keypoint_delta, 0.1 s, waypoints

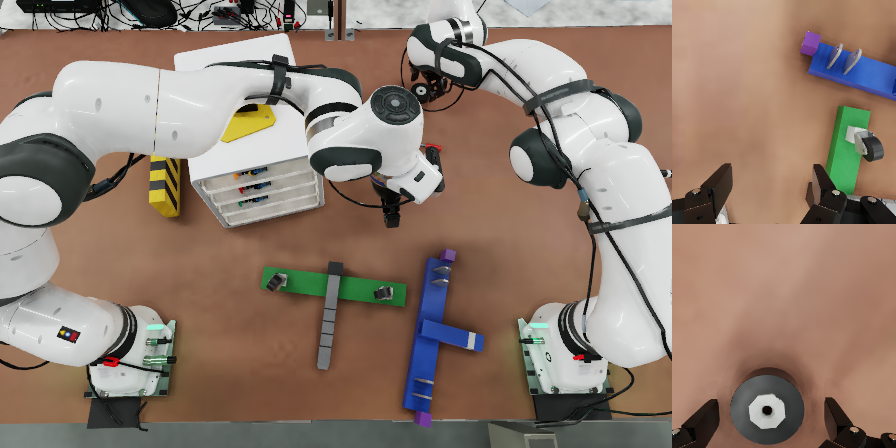R 263 1011 824, 1 100 -1, 52 -1 -85, 89. L 112 811 347, 10 99 -3, 6 -3 -100, 70. Camera 1039, 0 93 36, 100 1 0

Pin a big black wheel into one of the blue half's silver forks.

R496510500495498507501502500 L501500499498501497500501506
